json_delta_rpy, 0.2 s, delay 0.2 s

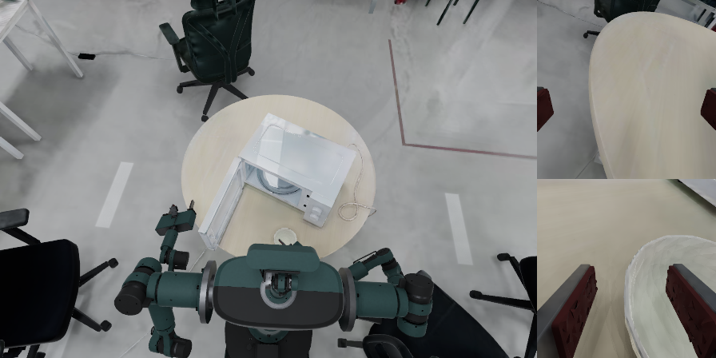R 255 -12 42, 70 54 -47, 68 -72 18, 38. L 395 414 105, 92 0 -40, 14 -94 31, 86. Camera -115 38 1358, 47 0 -88, 5 -100 2

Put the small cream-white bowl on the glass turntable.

{"right": {"position": {"x": 0.9, "y": 0.0, "z": -2.7}, "grip": 0.44}}
